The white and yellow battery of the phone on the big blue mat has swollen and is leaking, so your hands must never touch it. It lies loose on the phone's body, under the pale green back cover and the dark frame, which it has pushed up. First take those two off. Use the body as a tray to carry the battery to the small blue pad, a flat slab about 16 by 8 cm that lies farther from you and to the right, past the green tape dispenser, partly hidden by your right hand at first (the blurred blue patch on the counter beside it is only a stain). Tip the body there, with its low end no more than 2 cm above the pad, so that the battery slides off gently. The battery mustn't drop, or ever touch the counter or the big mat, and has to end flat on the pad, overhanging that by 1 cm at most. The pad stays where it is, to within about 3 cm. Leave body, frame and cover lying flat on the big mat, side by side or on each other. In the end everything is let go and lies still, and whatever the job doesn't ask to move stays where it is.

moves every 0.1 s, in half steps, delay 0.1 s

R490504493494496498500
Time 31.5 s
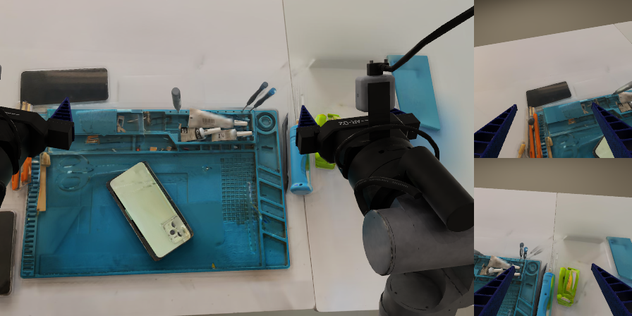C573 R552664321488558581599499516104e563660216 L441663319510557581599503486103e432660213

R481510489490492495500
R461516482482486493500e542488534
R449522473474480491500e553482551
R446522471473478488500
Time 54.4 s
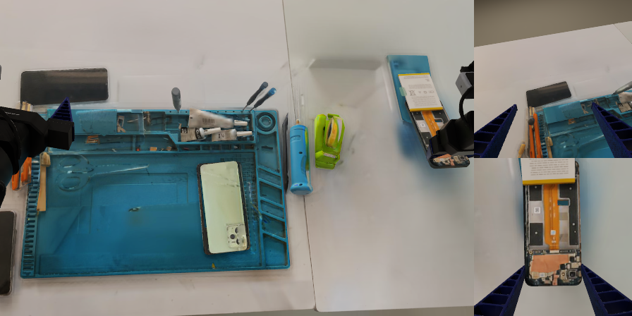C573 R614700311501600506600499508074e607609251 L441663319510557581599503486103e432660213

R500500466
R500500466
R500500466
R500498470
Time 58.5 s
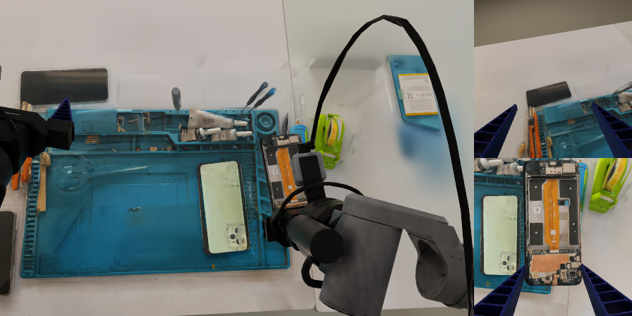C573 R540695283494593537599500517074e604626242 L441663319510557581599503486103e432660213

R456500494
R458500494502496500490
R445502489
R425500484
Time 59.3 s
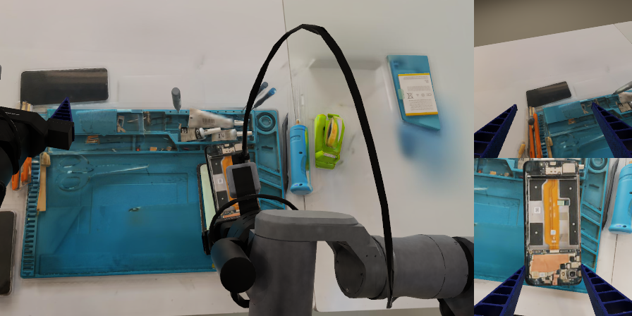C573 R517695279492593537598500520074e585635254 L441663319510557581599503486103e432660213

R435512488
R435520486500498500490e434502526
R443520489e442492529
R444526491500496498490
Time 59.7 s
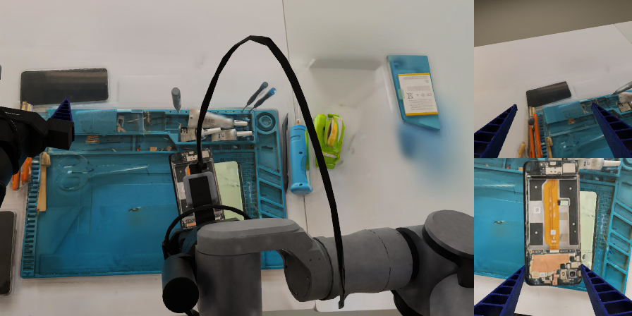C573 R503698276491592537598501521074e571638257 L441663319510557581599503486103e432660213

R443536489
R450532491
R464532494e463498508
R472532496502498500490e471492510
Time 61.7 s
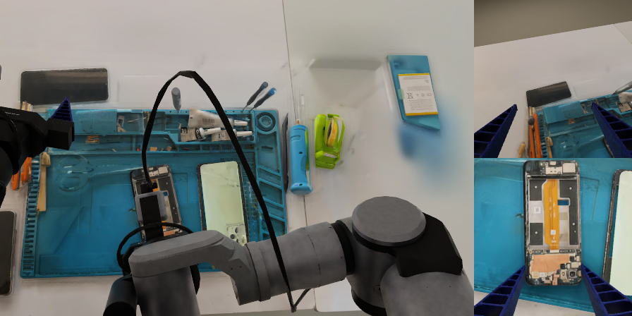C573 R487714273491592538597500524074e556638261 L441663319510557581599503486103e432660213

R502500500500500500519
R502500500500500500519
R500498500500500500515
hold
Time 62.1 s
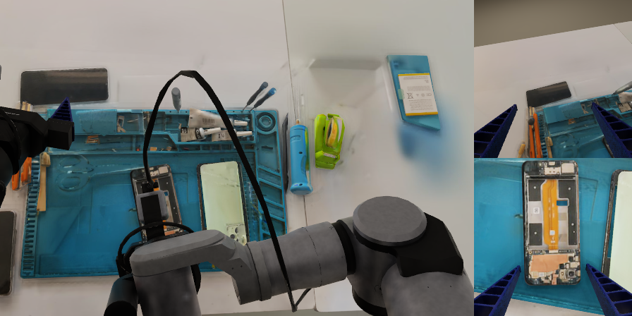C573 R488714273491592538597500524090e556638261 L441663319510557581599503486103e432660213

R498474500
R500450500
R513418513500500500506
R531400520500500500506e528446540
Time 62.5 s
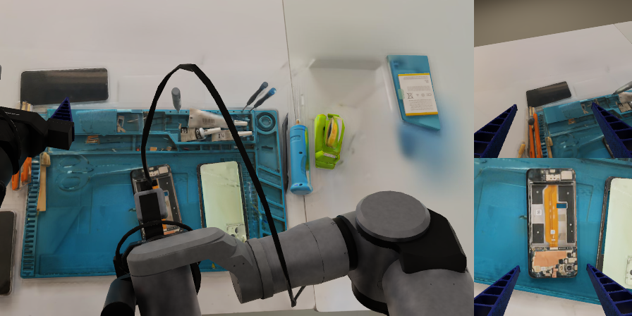C573 R488708273491593537597500524092e557635263 L441663319510557581599503486103e432660213

R542392530502500502510e542432542
R548394533502500502507
R529436522502500500505
R506478508
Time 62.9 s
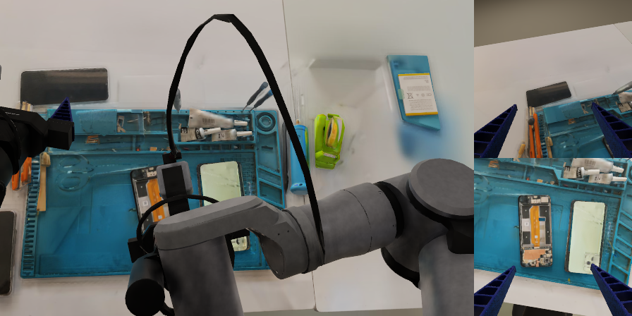C573 R497688278491593537597500523102e564625270 L441663319510557581599503486103e432660213

hold
hold
hold
hold
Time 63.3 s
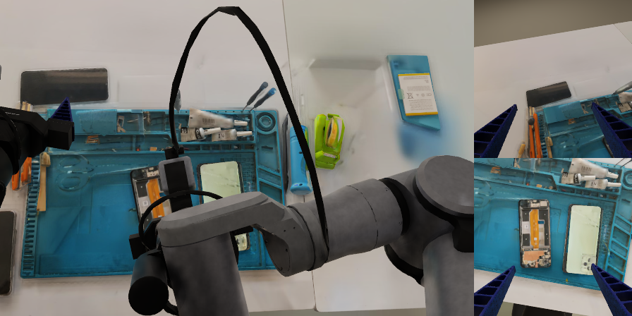C573 R497687278491592537597500523103e564623270 L441663319510557581599503486103e432660213

hold
hold
hold
hold
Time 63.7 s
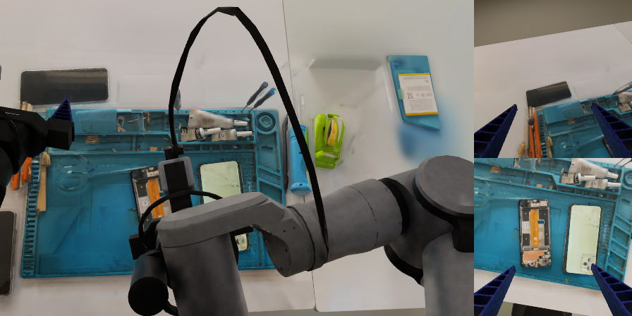C573 R497687278491592537597500524103e564623270 L441663319510557581599503486103e432660213

hold
hold
hold
hold
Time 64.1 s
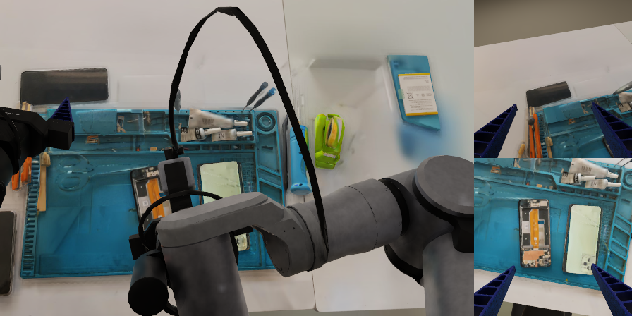C573 R497687278491592537597499524103e564624270 L441663319510557581599503486103e432660213

done
